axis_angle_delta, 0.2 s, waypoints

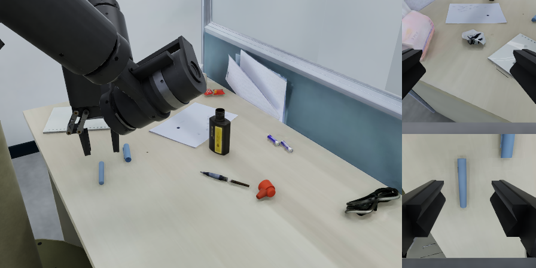R 250 -89 67, 1 0 -100, 94 -33 1, 47. L 418 330 125, 36 -79 -51, -91 -41 -1, 78. Camera 64 -815 511, 44 75 -50, 86 -51 0

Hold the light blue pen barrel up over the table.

right position: 0.0 0.0 -0.2; rotation: 0.85 -0.52 0.04 0.7; gripper: 5.0
left position: 0.0 0.0 0.0; rotation: 0.28 -0.87 0.40 0.4
